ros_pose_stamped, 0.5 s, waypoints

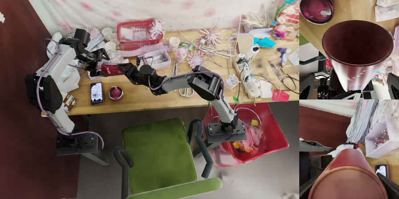R 332 131 185, 60 79 -14, 11 -25 -96, 64. L 333 211 210, 6 -57 -82, 97 -16 18, 90. Camera -261 26 1040, 42 -3 -91, -8 -100 -1
right_pose: {position: {x: 0.3318, y: 0.1308, z: 0.1845}, orientation: {x: -0.739, y: 0.155, z: -0.283, w: 0.592}}
right_gripper: {position: 0.0642}
left_pose: {position: {x: 0.3327, y: 0.2115, z: 0.2098}, orientation: {x: 0.745, y: 0.596, z: -0.163, w: 0.250}}
left_gripper: {position: 0.0896}

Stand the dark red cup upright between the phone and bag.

right_pose: {position: {x: 0.3318, y: 0.1308, z: 0.1828}, orientation: {x: -0.741, y: 0.155, z: -0.282, w: 0.590}}
right_gripper: {position: 0.0633}
left_pose: {position: {x: 0.3410, y: 0.1894, z: 0.1766}, orientation: {x: 0.743, y: 0.596, z: -0.160, w: 0.260}}
